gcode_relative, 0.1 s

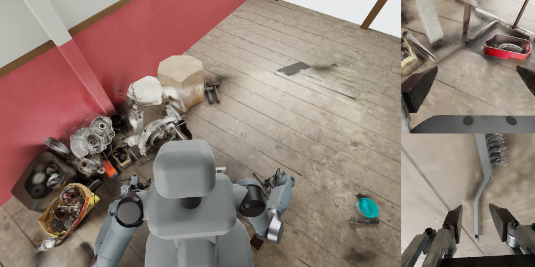R 258 -494 18, 29 18 -94, -52 85 0, 39. L 296 328 234, 78 -22 -58, -26 -97 1, 101. Camera -176 -38 1510, 51 -2 -86, -7 -100 -2

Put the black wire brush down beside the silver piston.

T1 G91 G1 X0.3 Y0.0 Z-0.3 A-0.1 B-0.4 C0.0 S0.0
